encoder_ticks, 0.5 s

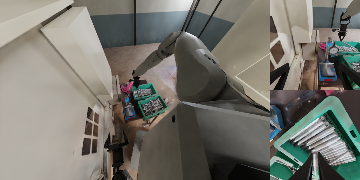R joints -26 -88 78 85 -105 -46 1, 274 -625 207, -11 17 -98, -25 -96 -14, 10. L joints -26 23 -28 -127 1 13 29, 302 -76 417, 43 -88 -17, -90 -44 1, 89. Torso joints -46. Base. Head -77 55. Camera 172 -47 986, 13 -56 -82, -98 -22 0
1755,1045,2932,3017,855,1525,2061,10,1756,2311,1724,600,2062,2192,2373,89,-46,0,0,2048,1167,2670

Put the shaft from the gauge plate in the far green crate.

1758,1059,2936,2987,869,1523,2081,0,1756,2311,1724,600,2062,2192,2373,89,-46,0,0,2048,1167,2670
